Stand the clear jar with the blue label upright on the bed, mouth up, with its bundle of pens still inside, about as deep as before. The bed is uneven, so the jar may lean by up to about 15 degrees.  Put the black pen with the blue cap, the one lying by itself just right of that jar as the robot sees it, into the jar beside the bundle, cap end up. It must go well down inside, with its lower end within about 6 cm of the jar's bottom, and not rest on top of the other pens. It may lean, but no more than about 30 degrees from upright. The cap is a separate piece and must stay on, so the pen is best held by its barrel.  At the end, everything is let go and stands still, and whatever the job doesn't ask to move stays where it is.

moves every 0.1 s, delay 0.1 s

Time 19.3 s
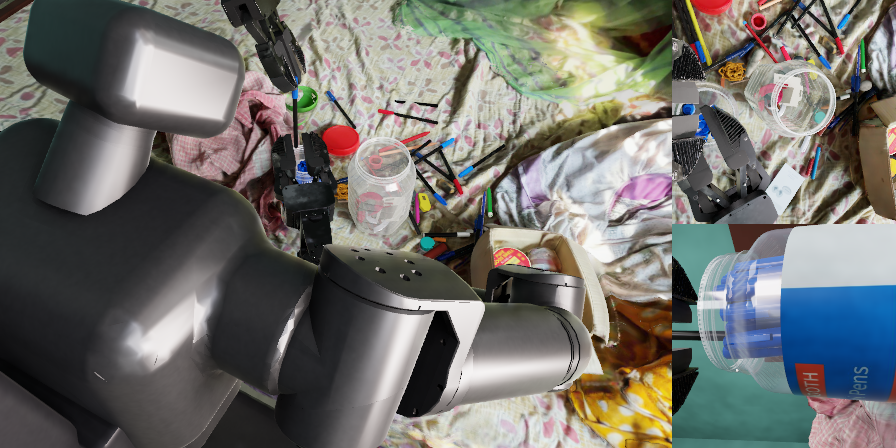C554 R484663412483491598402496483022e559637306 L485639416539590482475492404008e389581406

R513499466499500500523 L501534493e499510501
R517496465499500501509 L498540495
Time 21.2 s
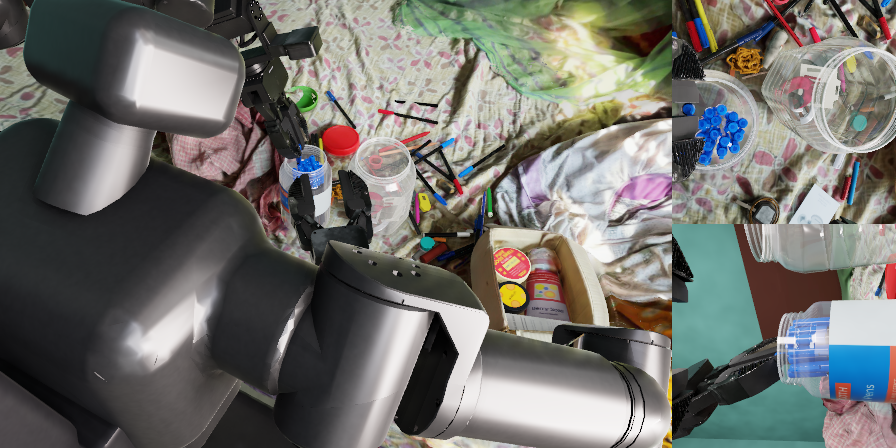C554 R496659388483492598402495483049e569629285 L485673413538591483475492404014e387596406

L500493500500501500506
L494482502500501500538
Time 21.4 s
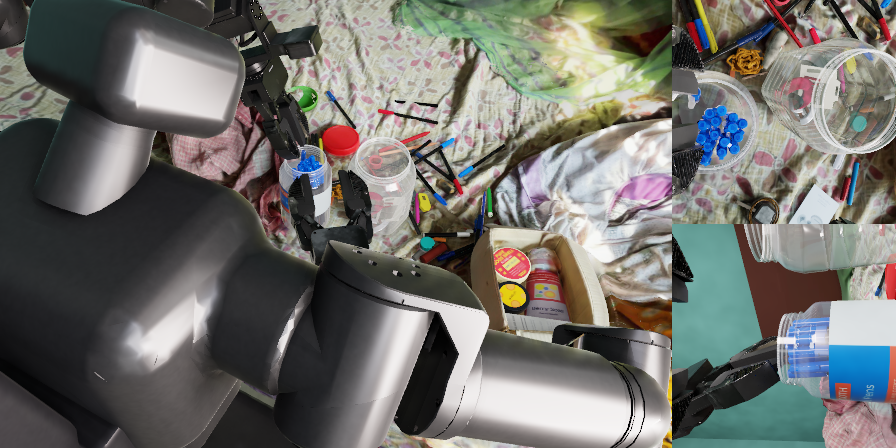C554 R496659388483492598402495483049e569629285 L485673413538591483475492404023e387596406

L488472505501500500537
L486467507501500500528
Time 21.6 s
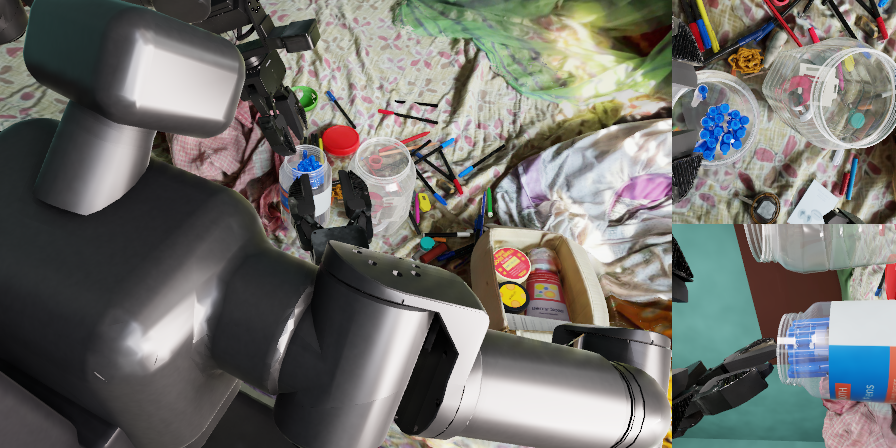C554 R496659388483492598402495483049e569629285 L483669413538591483474492404040e386594406

L487466506500500500511
L489472506
